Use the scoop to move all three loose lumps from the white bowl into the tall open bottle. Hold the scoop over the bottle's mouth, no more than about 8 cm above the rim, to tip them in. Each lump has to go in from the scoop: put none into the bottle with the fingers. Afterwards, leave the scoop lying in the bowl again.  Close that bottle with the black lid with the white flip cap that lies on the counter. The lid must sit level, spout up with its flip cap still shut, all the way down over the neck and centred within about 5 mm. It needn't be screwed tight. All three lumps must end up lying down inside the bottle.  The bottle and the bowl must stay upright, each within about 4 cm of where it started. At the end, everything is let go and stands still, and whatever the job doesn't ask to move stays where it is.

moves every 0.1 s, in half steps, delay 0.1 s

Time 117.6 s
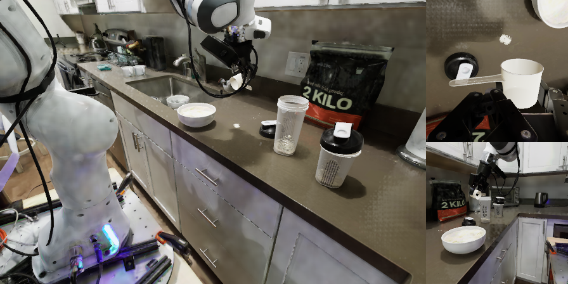C530 R524556442514590541446472580045e430466340

R445540516488548510490
R447542517488548510490
R447546517485548512490
R445548516484548513490
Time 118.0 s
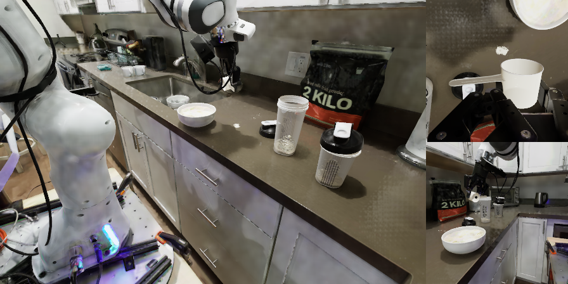C530 R516560447517593532471474592045e427466343

R446546514482548515490
R449542518482548515490
R453538519482548515490
R456536522483548513490
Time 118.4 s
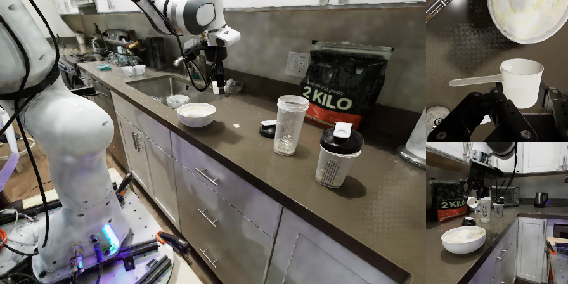C530 R507565450516596521498479598045e427466347

R471528515487532508490
R474528514487528508490
R475526510488528509490
R475524510488528509490
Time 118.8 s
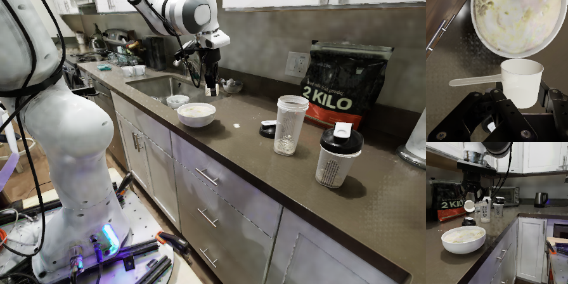C530 R502569454514598513519484597045e429466352

R481520506490518505490
R483518505490514505490
R484516503490514503490
R484516503490514503490
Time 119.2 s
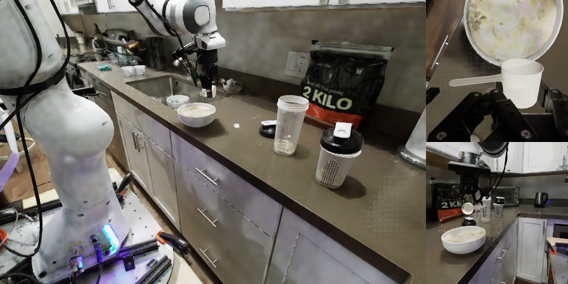C530 R499571456511599509531488594045e430467355

R482516504490512503490
R481516506490512503490
R481518506490512503490
R484516503492508504490
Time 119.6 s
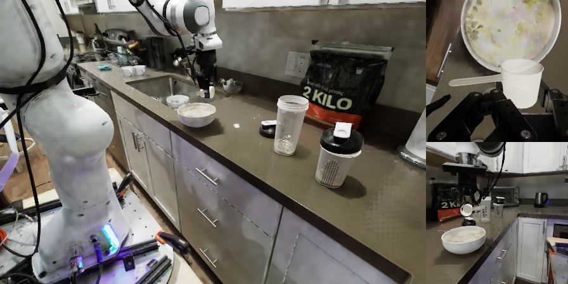C530 R497572457509599505540492591045e431467357

R487512500493504502490
R491510497
R491508497
R491506497
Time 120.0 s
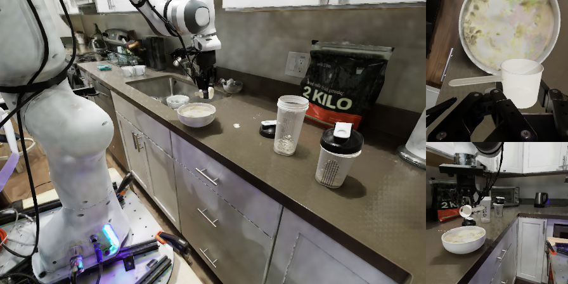C530 R496573458508600504542493590045e432467359

R491506497
R491506497
R491508497
R491508497
R492508497
R493506495
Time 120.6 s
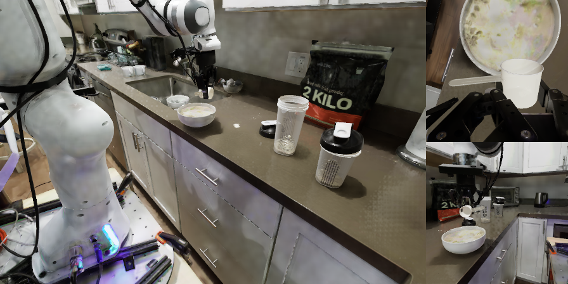C530 R496573458508600504542493590045e432467359

R495506496
R495504496
R497504497
R497502497
R497502497
R497502497
R497502497
R497502497
R499502497
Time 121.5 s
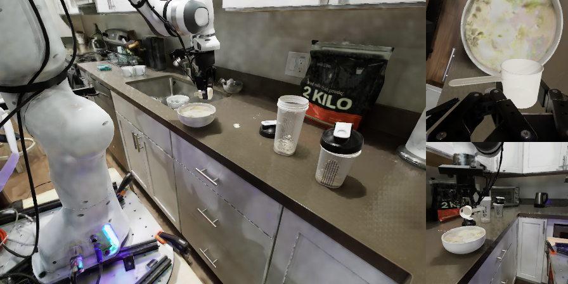C530 R495574458508600503542494591045e432467359

hold
hold
hold
hold
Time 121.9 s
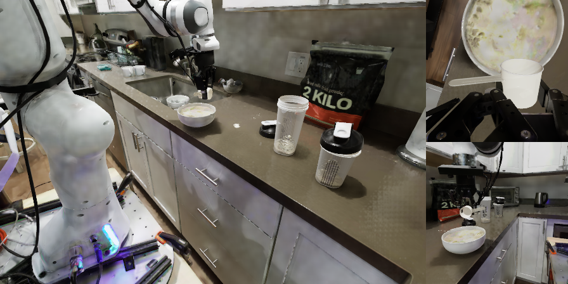C530 R495574458508600502541495591045e432467359

hold
hold
hold
hold
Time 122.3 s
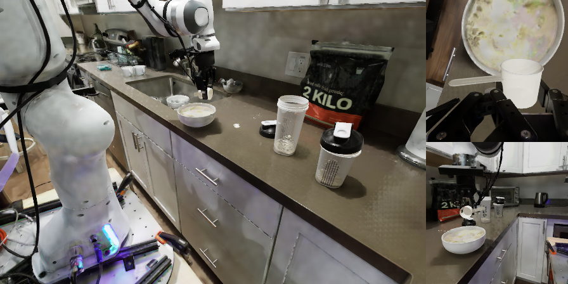C530 R495574457508600502541495591045e432467359

R485516499500504500490
R472530501500508500490
R461544501500512500490
R455552501501512498490
R456554503503514497490
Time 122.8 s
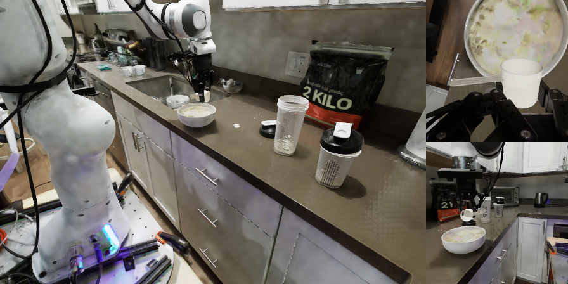C530 R492577457507600500545497589045e433467360

R457552506505514498490
R469538504505510498490
R480536503505506498490
R488534504506504496490
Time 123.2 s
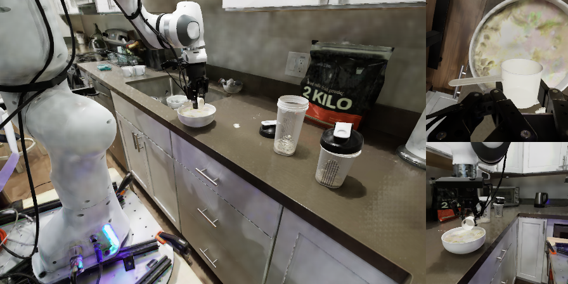C530 R486584457507600499550498586045e433468361

R492528504506504496490
R494528504505502498490
R496526505507500498490
R498526506507500498490
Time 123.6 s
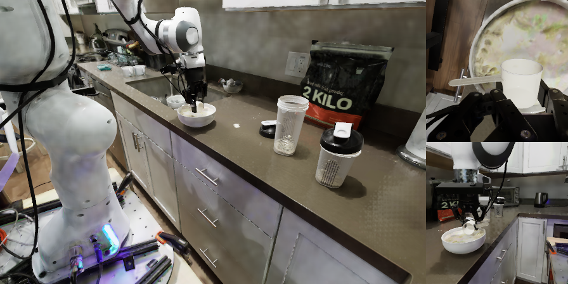C530 R485588457508600498552497586045e433468363

R498520506507500498490
R499520504505500498490
R501520504505500498490
R501520504505500498490
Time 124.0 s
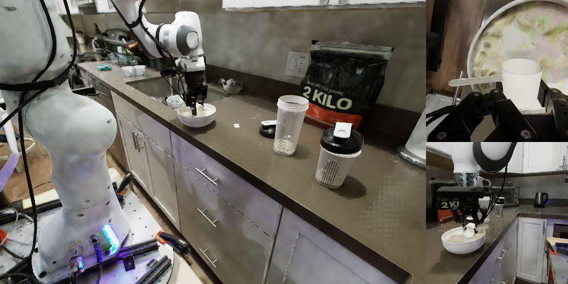C530 R485591458508600499552497586045e434468364

R501520504505500498490
R501516504505502498490
R501510503505502498490
R501506503507500498490
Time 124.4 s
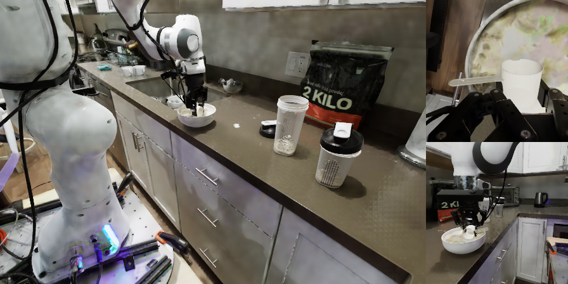C530 R485593458508600498552497586045e435469365

R501504504507500498490
R499504502507500498490
R499504502505500498490
R499504502505500498520
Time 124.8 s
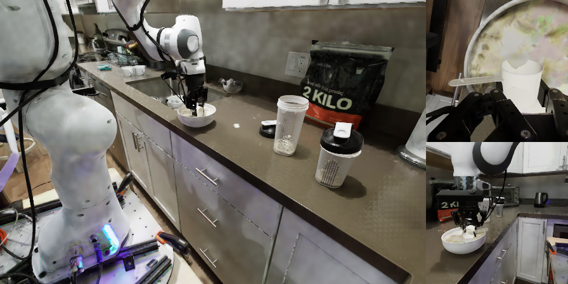C530 R485593458508600499552497585045e435469365

R499504502505500498520
R499504502505500498520
R499504502505500498513
R500502500505500498505
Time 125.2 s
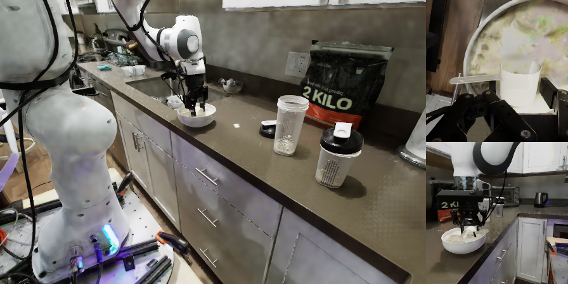C530 R485593458508600499552496586063e435469365

R498502499
hold
R499496497
R499494497
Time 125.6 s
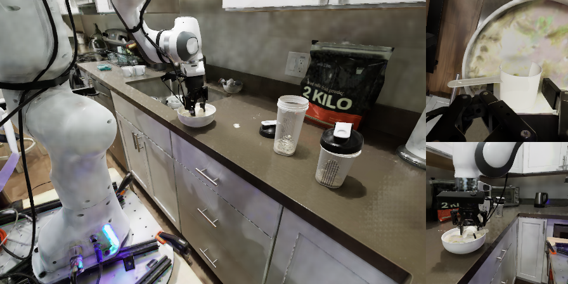C530 R485594458509600501552495585065e435469365

R499494497
R499494497
R499494497
R499494497
R499494497
R499496497
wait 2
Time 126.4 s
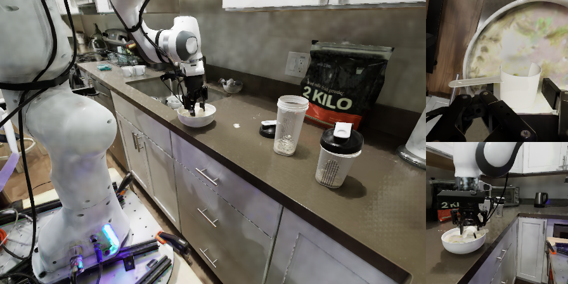C530 R485593458509600501552494585065e435468365

hold
hold
hold
hold
hold
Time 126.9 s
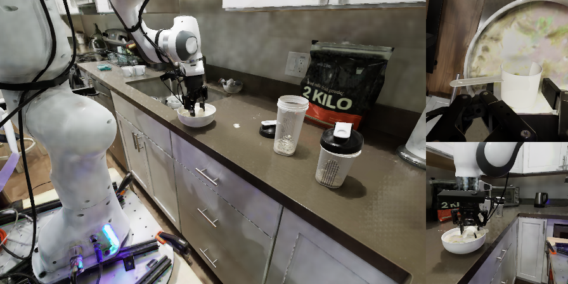C530 R485593458509600501552494585065e434468364

hold
hold
R498470499
R496440501
R523434496500492500500
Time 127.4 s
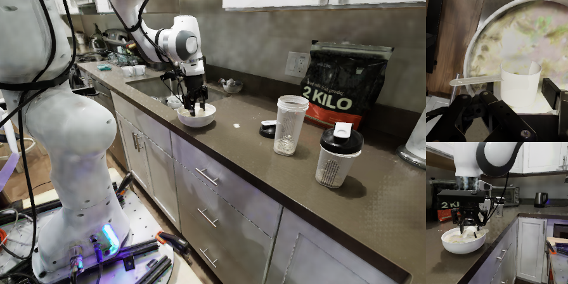C530 R485592458510600502552494585065e434468364

R551438489497484501500
R576450485495476502500
R567470486494478504500
R572480490492476504500
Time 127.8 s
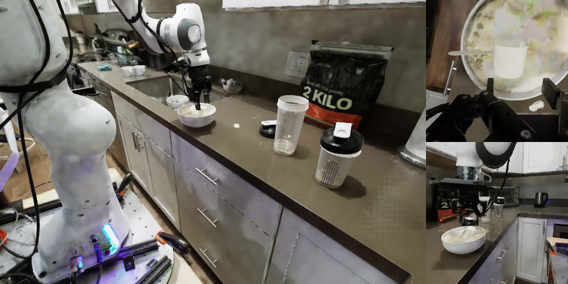C530 R492584457512599504547491588065e433467360

R573486492492474504500
R585488495492470504500
R571494498492476504500
R577498498492474505500
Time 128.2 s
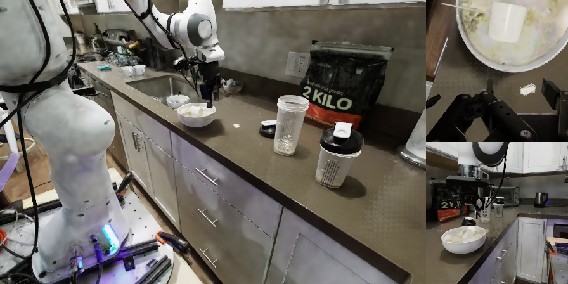C530 R502581455513599505537491593065e435468360

R582502498492472505500
R592500497492470504500
R572502501494476506500
R574504501494476506500
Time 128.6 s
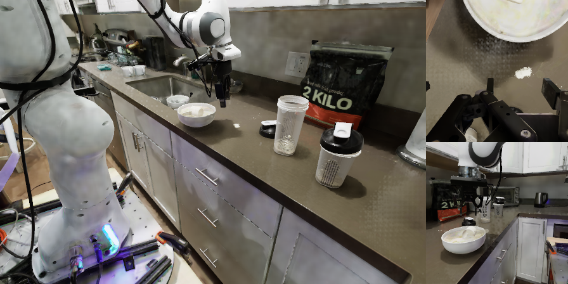C530 R514580452514599504526492596065e438468363

R578506503494472506500
R589506501494470506500
R571506503495476507500
R576510502495476507500
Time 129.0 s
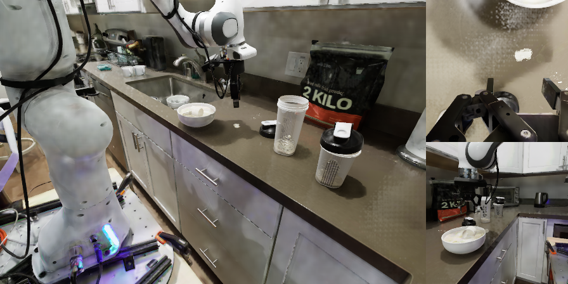C530 R526579451514599505514493599065e442470366

R580512503495472507500
R591512501494470506500
R573512503495476507500
R578516503495476507500
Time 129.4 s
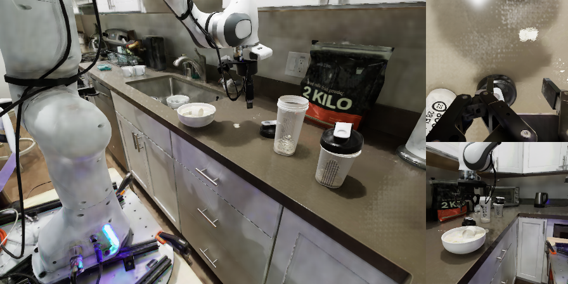C530 R537579449514599505503494600065e447472369

R582520504495472507500
R586522504494470506500
R573520505494476504500
R564526506496478505500
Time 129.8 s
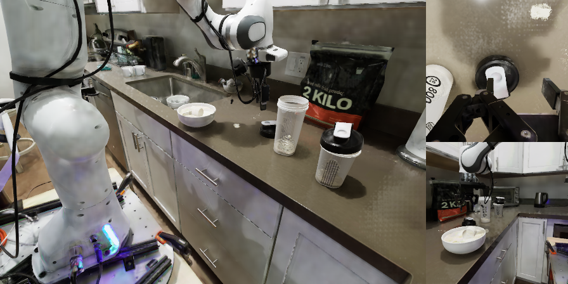C530 R548581447514599506492495600065e452475372

R552530508495480507500
R548530509497480508500
R543528509498482506500
R537524509498484506500
